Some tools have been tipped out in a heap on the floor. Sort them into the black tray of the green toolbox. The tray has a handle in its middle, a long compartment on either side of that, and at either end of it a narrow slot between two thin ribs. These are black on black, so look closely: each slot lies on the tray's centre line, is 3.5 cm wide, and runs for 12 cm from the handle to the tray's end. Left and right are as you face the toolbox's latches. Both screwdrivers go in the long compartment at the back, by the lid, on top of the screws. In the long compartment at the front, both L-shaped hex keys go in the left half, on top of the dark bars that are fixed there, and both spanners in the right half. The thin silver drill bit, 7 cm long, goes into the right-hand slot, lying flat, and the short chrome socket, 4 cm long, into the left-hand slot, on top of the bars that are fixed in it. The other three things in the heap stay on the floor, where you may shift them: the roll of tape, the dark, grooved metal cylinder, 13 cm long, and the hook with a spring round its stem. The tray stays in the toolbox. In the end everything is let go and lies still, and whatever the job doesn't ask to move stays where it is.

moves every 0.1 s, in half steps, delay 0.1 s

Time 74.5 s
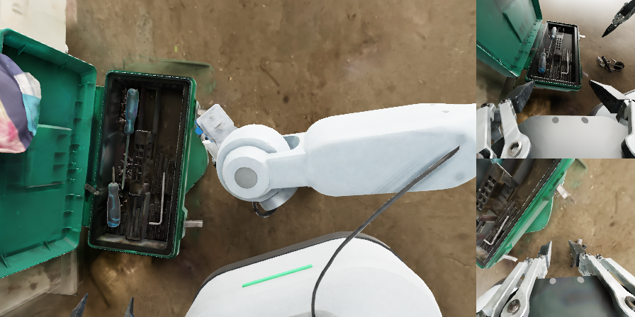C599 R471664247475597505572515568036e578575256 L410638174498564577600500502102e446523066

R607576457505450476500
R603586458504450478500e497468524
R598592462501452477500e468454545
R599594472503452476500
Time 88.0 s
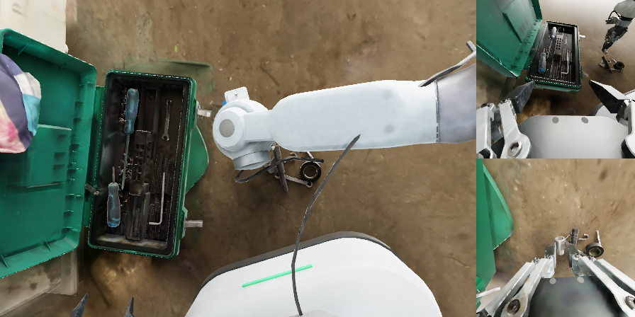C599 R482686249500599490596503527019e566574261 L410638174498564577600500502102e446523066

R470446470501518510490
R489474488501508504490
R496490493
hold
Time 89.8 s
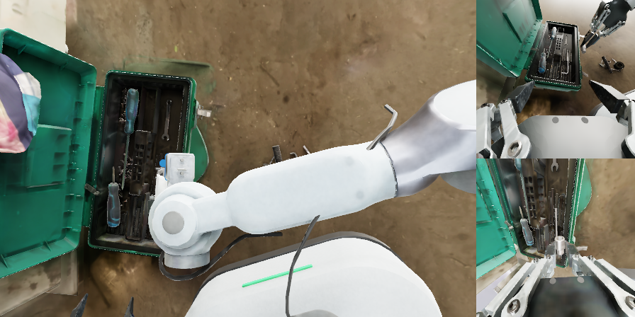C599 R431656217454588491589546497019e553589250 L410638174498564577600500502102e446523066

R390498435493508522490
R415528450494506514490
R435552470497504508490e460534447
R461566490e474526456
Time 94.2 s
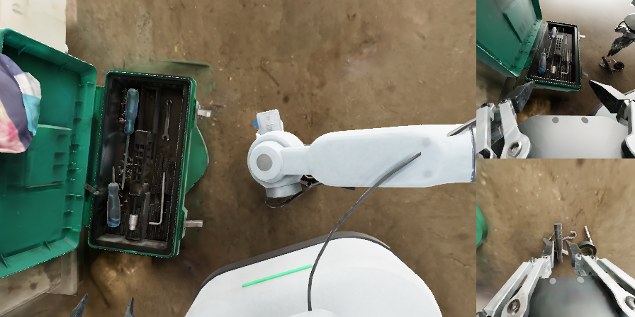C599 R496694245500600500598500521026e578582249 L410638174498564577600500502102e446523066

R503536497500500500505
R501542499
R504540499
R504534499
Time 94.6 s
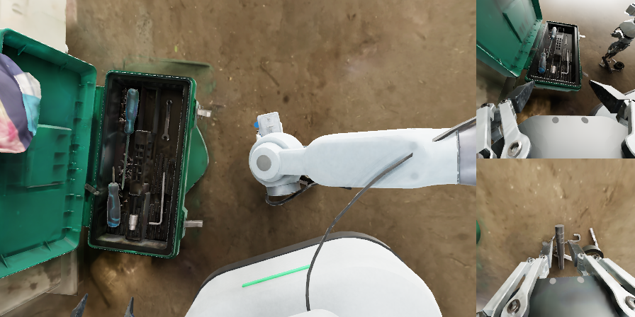C599 R495701245500600501598500521032e577585248 L410638174498564577600500502102e446523066

R504524502
R503518500
R503510500
R501504499
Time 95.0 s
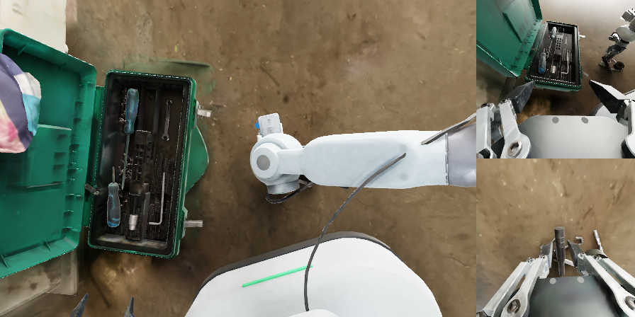C599 R495705245500600501598500521032e575586247 L410638174498564577600500502102e446523066

hold
hold
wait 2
R501500501500500500476
R500500500500500500476
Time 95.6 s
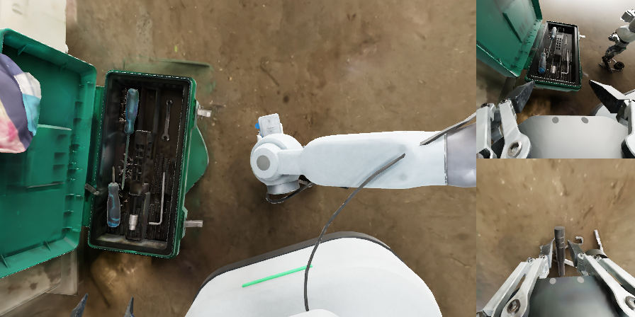C599 R496706245500600500598500521028e575586247 L410638174498564577600500502102e446523066

R500500500500500500484
R500500500500500500491
R500500500500500500491
R500500500500500500491
R497480500
R493458501
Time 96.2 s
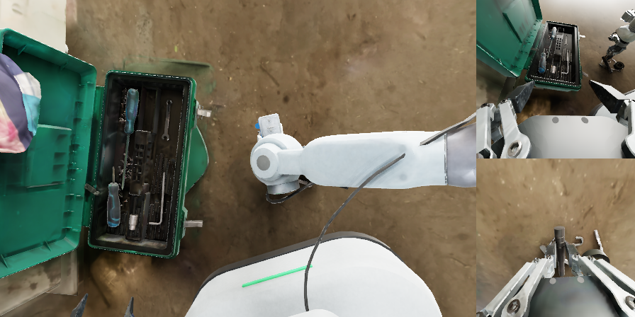C599 R496705245500600500598500521018e574586248 L410638174498564577600500502102e446523066

R459456508492500500490
R426466513487500498490
R408486524487500498490
R414504524487500498490e412522501
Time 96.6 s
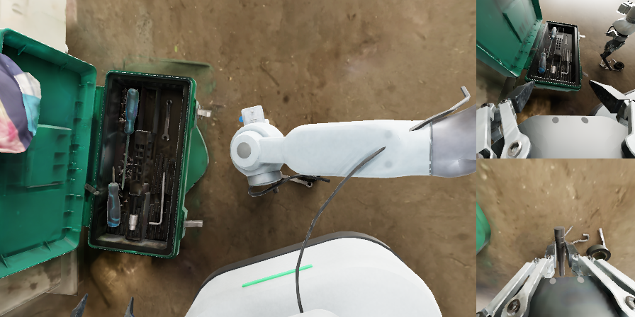C599 R486699245502600493598500522018e568586250 L410638174498564577600500502102e446523066

R451530520493502498490e440524490
R482546510
R507548502
R503534500
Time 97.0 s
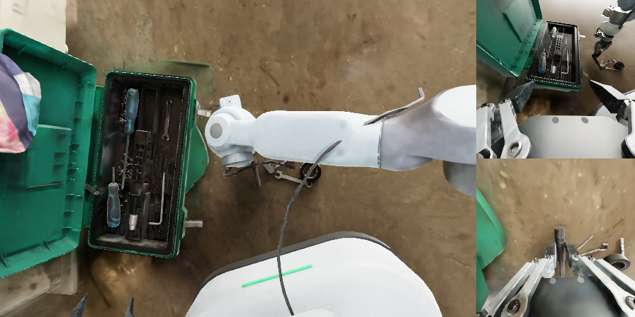C599 R477704248502599489598500521018e557590249 L410638174498564577600500502102e446523066

R500516500
R501506499
hold
hold
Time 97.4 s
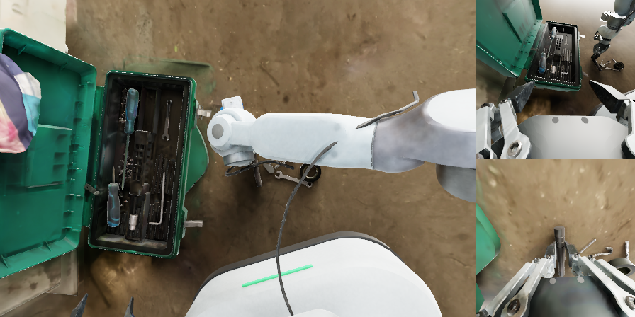C599 R477708248502599489598500521018e555591248 L410638174498564577600500502102e446523066

hold
hold
R499500499499500499514
R500498500499500499507
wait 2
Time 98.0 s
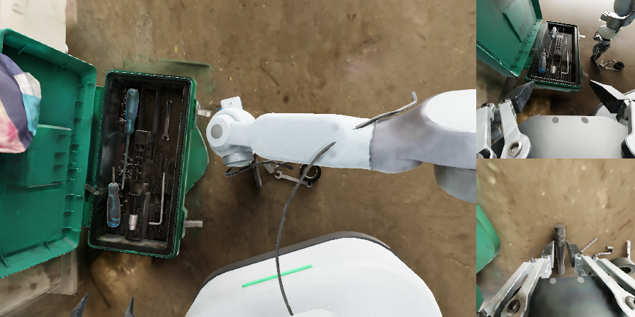C599 R477708248503599488598500521025e555591248 L410638174498564577600500502102e446523066

R498474504
R498450507
R506434500501486504500
R519432488503472506500
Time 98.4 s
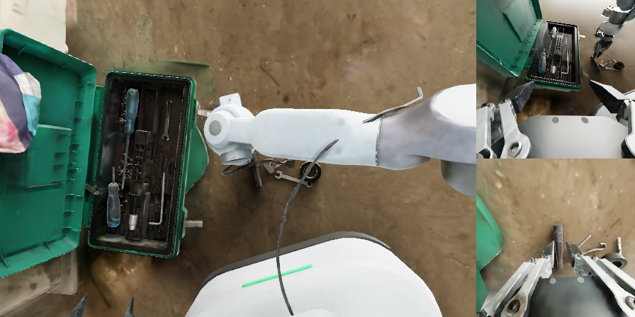C599 R478701249503599488597499523025e558589250 L410638174498564577600500502102e446523066

R547456466504448507500
R562480449507428510500
R577496436507424507500
R576496434505424506500
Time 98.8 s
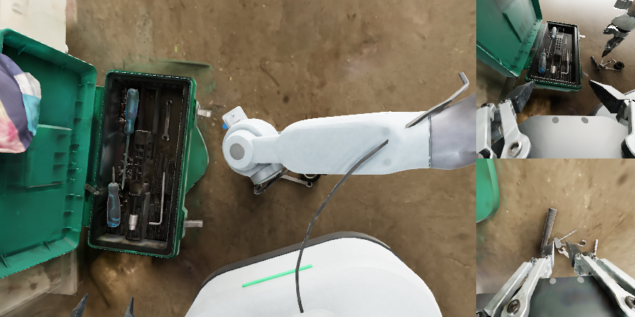C599 R488695243502600494581502559025e569582254 L410638174498564577600500502102e446523066

R573496437504424504500e532448530
R572496440506426503500e519444536
R560496453504442502500
R547498460501458499500
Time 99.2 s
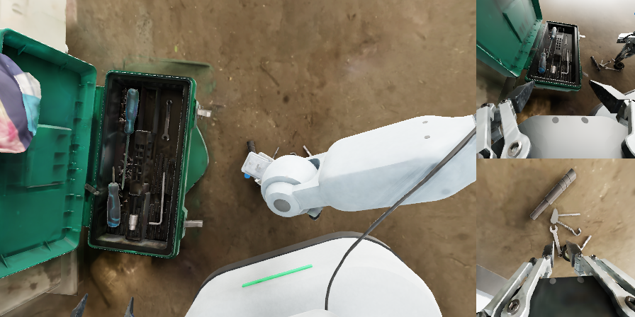C599 R502694233500600500540500592025e576573258 L410638174498564577600500502102e446523066

R521498481501478499500e492480518
R506498492500494500500e489486512
hold
hold
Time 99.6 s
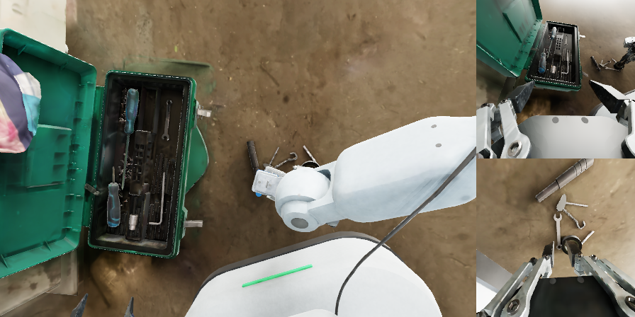C599 R507694229500600501527499596025e576570260 L410638174498564577600500502102e446523066

hold
hold
R496510498
R493518501
R496530504e462496515
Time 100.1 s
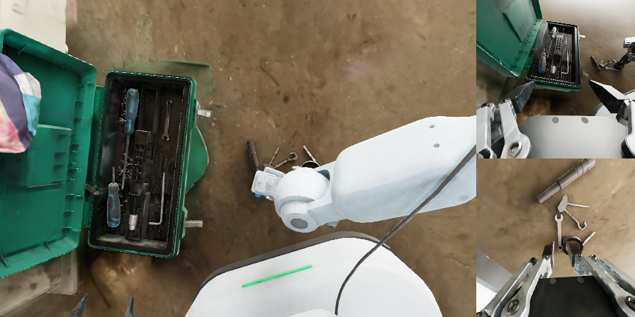C599 R506694229500600500527500596025e576570260 L410638174498564577600500502102e446523066

R498538504e455494519
R502546509
R505552509
R505544506
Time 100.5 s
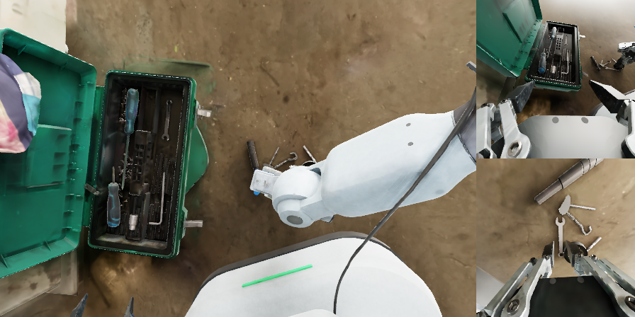C599 R505702229499600500527500596025e568570263 L410638174498564577600500502102e446523066

R506534503e458496513
R503524503e454486520
R505516509
R507512507
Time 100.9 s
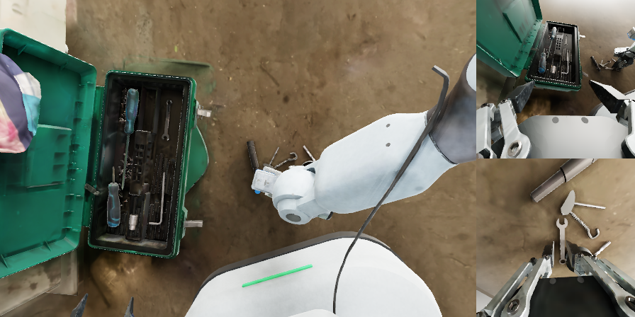C599 R505708228499600500527500596025e562571264 L410638174498564577600500502102e446523066

R503510503e474490510
R500506500e475490509
R501504504
R504504504
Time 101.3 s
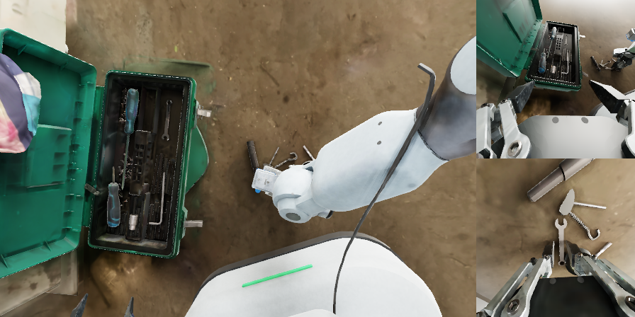C599 R505710229500600500527500596025e558570265 L410638174498564577600500502102e446523066

R504502504
R504502504
R504504504
R506504503
R504502504
R504502504
R504502504
R504502504
R504504504
R506504503
R504502504500502500476
R503502503500502500476
R504502502501502499485
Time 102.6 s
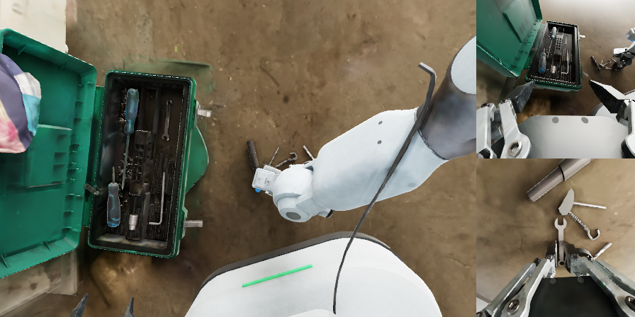C599 R505710229499600500527500596016e558570265 L410638174498564577600500502102e446523066

R501500499500500500493
R501500499500500500493
R501500499500500500493
R500474500500502500493
R497448503500504500493
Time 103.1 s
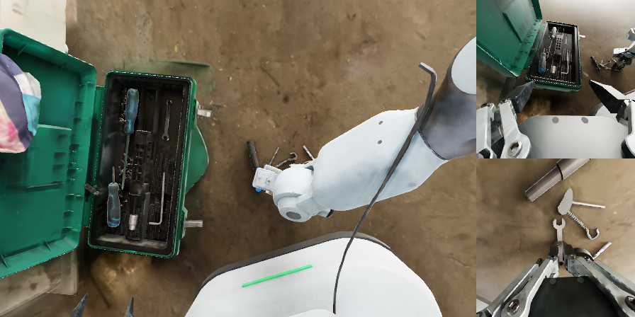C599 R506709230500600501528499596009e559569265 L410638174498564577600500502102e446523066

R476426506498516504493
R458418511498528507493e516460518
R440420520500548508493e516472512
R424426529498562510493
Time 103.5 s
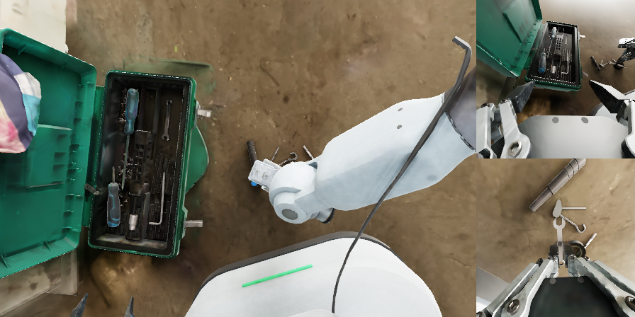C599 R502696232499600500544500590009e563564268 L410638174498564577600500502102e446523066

R418432531497566511493
R419436533497568511493
R421440531495566510493e518524484
R423440532494566511493e514528482
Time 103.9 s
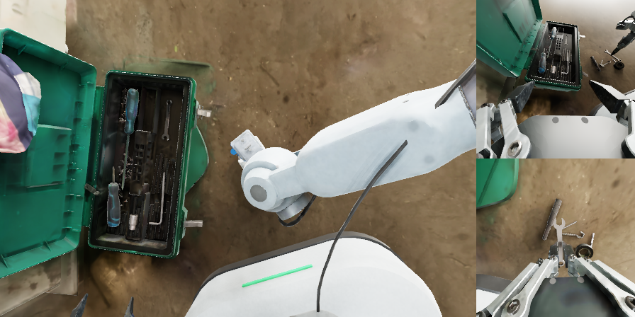C599 R488683239494600500581505558009e566563267 L410638174498564577600500502102e446523066

R436452525495554510493
R452464522495538507493
R471480507498518504493
R487492504
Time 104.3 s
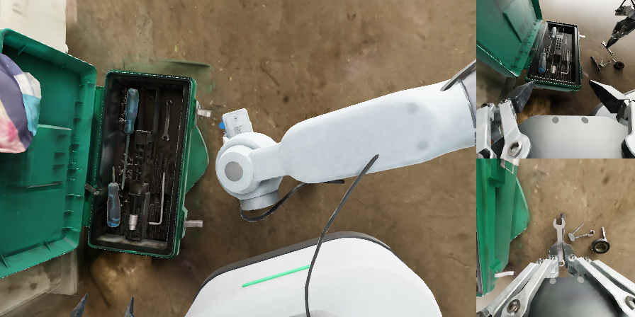C599 R477675243489599500596511527009e568567265 L410638174498564577600500502102e446523066

R494496497
R496496498
R496496498
R496496498
R496496498
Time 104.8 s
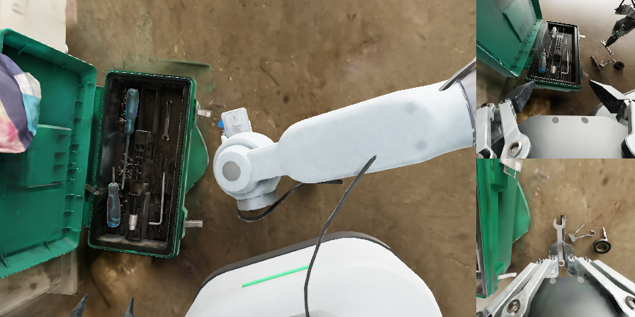C599 R477675243489599501596511526009e567567265 L410638174498564577600500502102e446523066

R497498500
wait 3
R480490510499506501493
R462478521497510503493
R433466542498518504493
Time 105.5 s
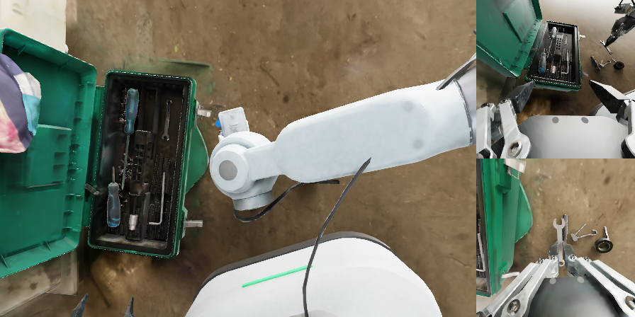C599 R474673244488599500596512524009e565567265 L410638174498564577600500502102e446523066

R415460555500524506493
R399460561500526506493
R398464566498526504493e434524492
R392472568500526506493e428530486
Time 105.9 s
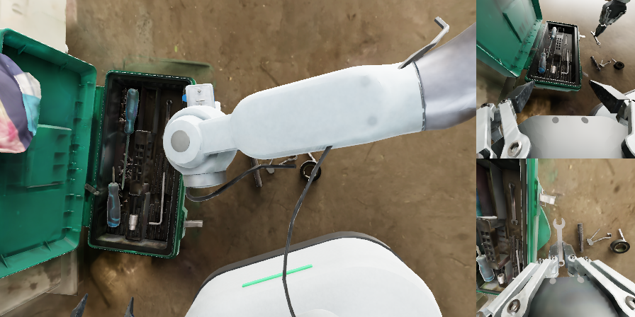C599 R456665253484599501598516508009e555568266 L410638174498564577600500502102e446523066

R393480567498524507493
R404496560497522506493
R410506562497520503493
R440538544499514501493e439530471
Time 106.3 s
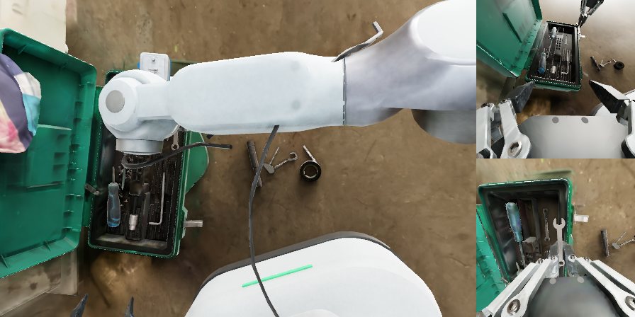C599 R434662265480598502598520493009e540572264 L410638174498564577600500502102e446523066

R466564528500508500493e459540464
R494572505497504497493
R498558504
R498542504
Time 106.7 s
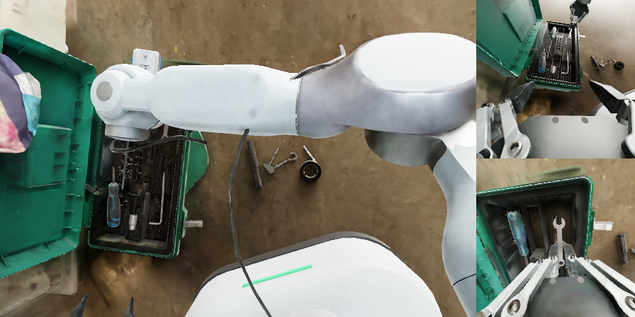C599 R427672269479598503597521489009e531577258 L410638174498564577600500502102e446523066

R501540501
R501522501
R504510502
R503504503
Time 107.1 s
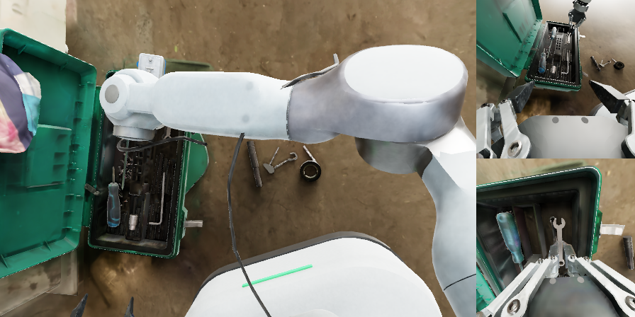C599 R427677269480598503597520488009e529579257 L410638174498564577600500502102e446523066

hold
hold
hold
hold
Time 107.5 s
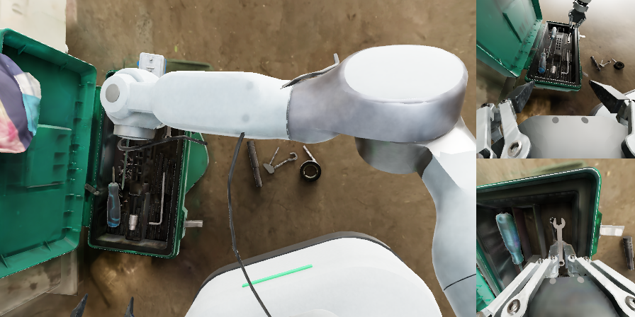C599 R427678270480598503597520488009e529579257 L410638174498564577600500502102e446523066

R501500499500500500514
R501498499500500500506
hold
hold
R506476500
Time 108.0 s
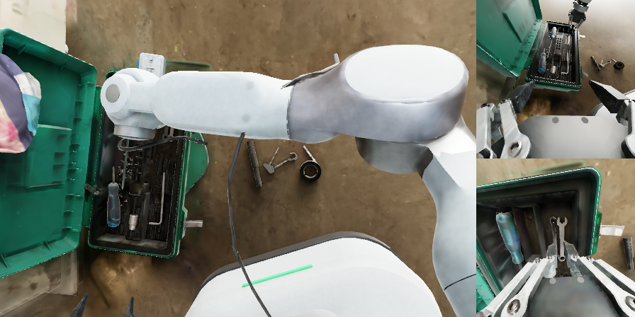C599 R427678269480598503597520489015e529579257 L410638174498564577600500502102e446523066

R510454499
R507424499
R506408495
R546424485501490499500
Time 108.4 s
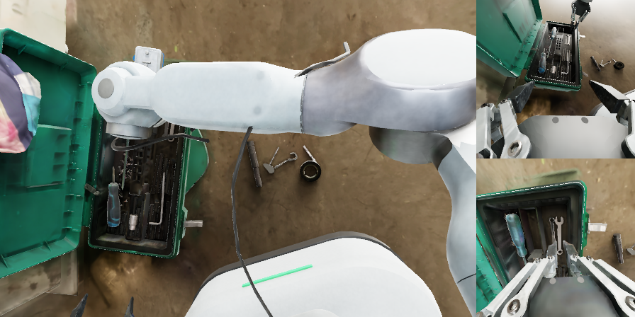C599 R430668270481598503597519488015e534576260 L410638174498564577600500502102e446523066

R589450476503480497500
R621486466502476493500e607494511
R624502458503474492500e605496502
R626510454502472493500
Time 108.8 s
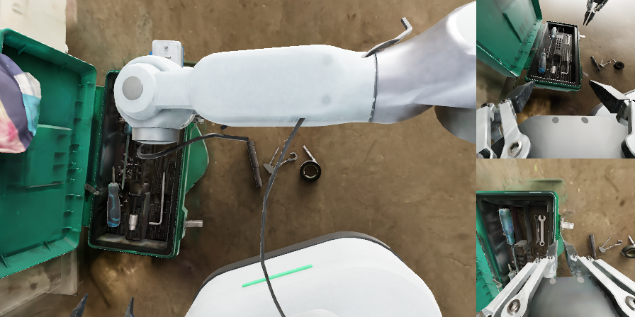C599 R448660267484599503599516501015e550572264 L410638174498564577600500502102e446523066

R628514457500470492500
R625524462500472492500
R621534461502472493500
R621548461500470492500
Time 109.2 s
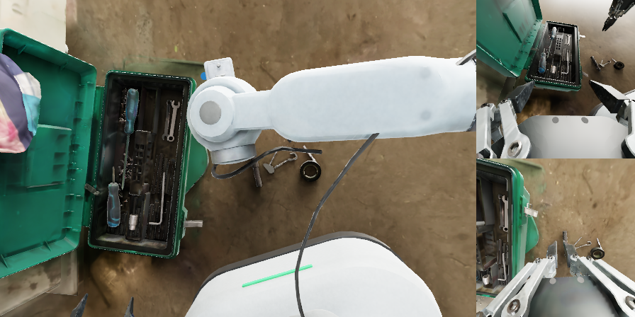C599 R475664260489599502597510521015e571569262 L410638174498564577600500502102e446523066

R620556459500470492500
R612568463500472492500
R609576463498472491500
R602582467498472491500e546508467
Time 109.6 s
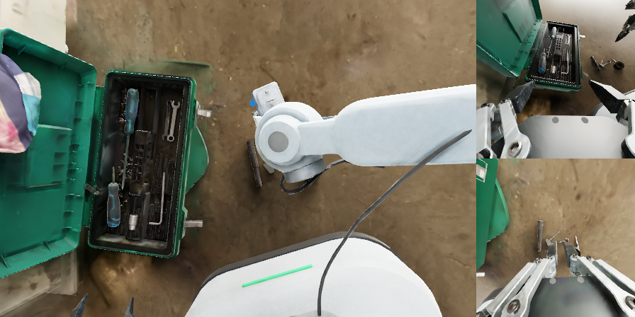C599 R498676254494600502591504542015e585566258 L410638174498564577600500502102e446523066

R600588474499474490500e537512469
R578572476498482491500
R560554483497486494500
R529528496500492497500
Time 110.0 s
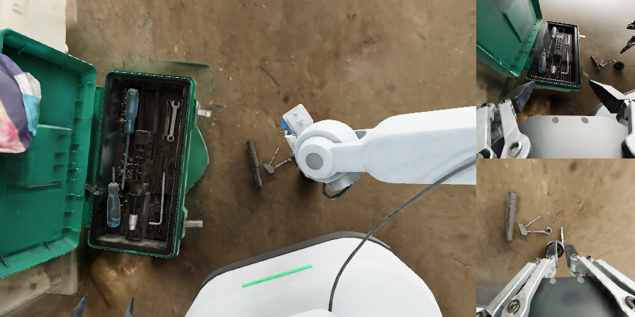C599 R514691249499600500583500555015e592568253 L410638174498564577600500502102e446523066

R514510498
hold
hold
hold
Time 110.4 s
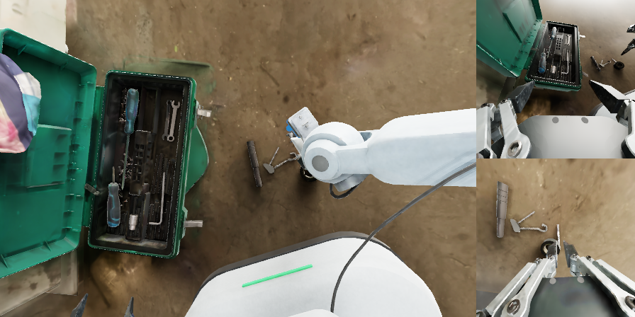C599 R517694248500600500581500558015e592568253 L410638174498564577600500502102e446523066

R499522499500500500505
R499542499500500500505
R503558497
R506564500
R506550500
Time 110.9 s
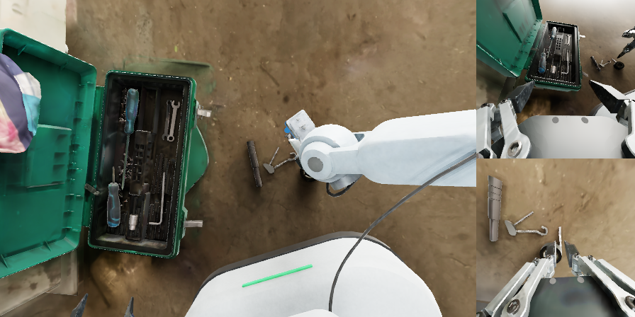C599 R516702248500600500581500559019e589571252 L410638174498564577600500502102e446523066

R508534500
R504522502
R503518500e485498511
R500512500e487496512
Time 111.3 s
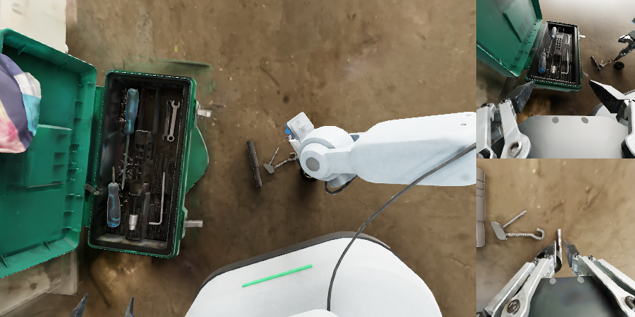C599 R517709248500600500581500558019e587574252 L410638174498564577600500502102e446523066

R501508501
R500504503
hold
hold
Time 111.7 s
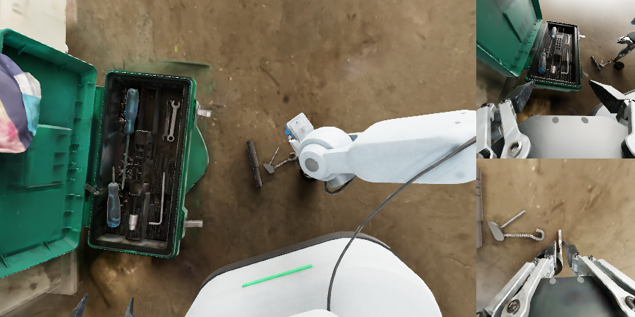C599 R517710248500600501581500559019e585574253 L410638174498564577600500502102e446523066

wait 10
R503504500500500500482
R503504500500500500482
R504502502500502500489
hold
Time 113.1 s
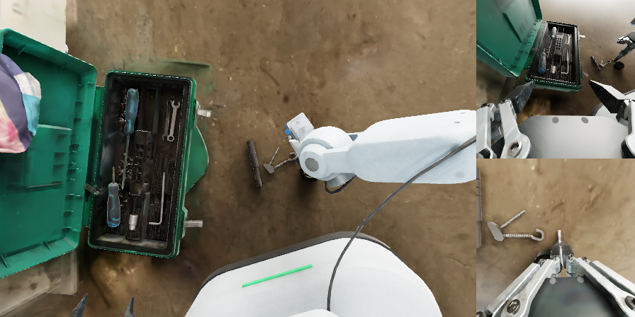C599 R517710248500600500581500559005e585574253 L410638174498564577600500502102e446523066

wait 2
R489496515
R479492530
R477472534
R480452526
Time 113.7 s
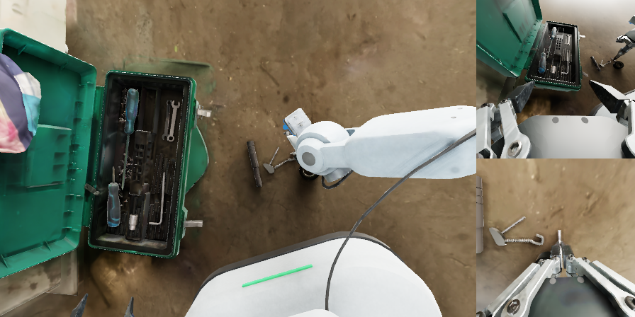C599 R515709251500600500582499558005e584574254 L410638174498564577600500502102e446523066

R478436512500502503497
R470428506500504503497
R443426508500512506497e493478519
R416428514500520508497e479488519
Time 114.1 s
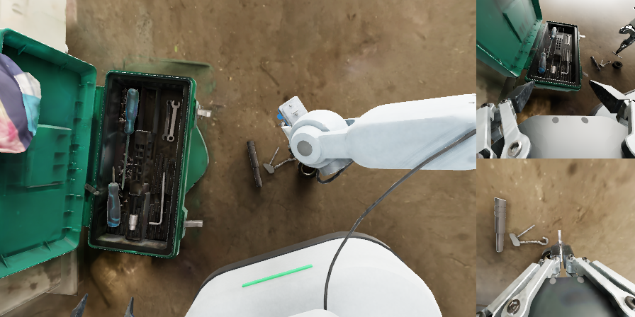C599 R511697254500600500584500554005e585570256 L410638174498564577600500502102e446523066

R396430522499526511497
R387432521498530513497
R390434524499530511497
R393436524499528511497
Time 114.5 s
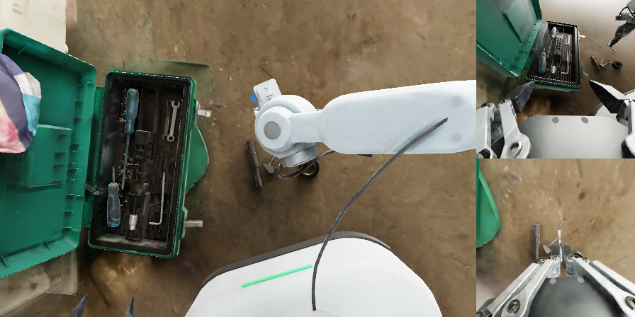C599 R495686257494600500592505538005e580569259 L410638174498564577600500502102e446523066

R415448520500522508497e465520500
R437460517498516507497e473520497
R469482504497508503497
R489494502
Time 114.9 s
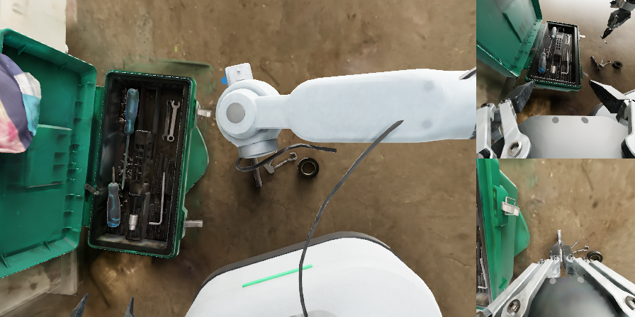C599 R477675262488599500597512522005e572572260 L410638174498564577600500502102e446523066

hold
hold
hold
R476488503500504506497
R451476509500510508497
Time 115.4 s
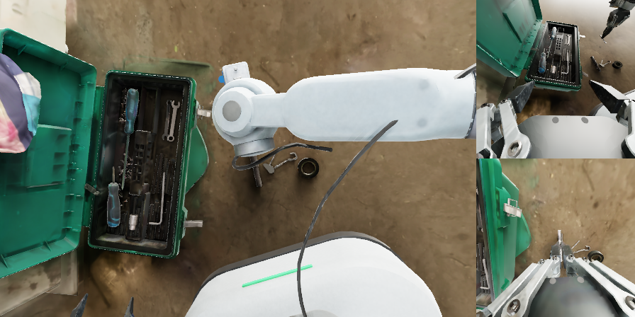C599 R476675262488599500597512521005e571573260 L410638174498564577600500502102e446523066

R413462520499516514497
R390456527499520517497
R378456532500520518497
R374462533499520520497e428532489
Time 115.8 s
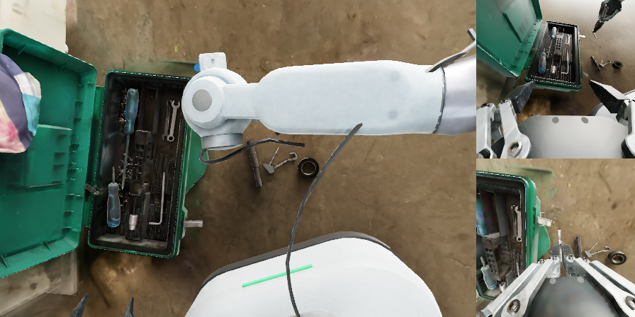C599 R458667265478598502597521509005e562575261 L410638174498564577600500502102e446523066

R370470532498520518497e420536483
R371478533496520517497
R375488532496518517497
R381496535498516515497
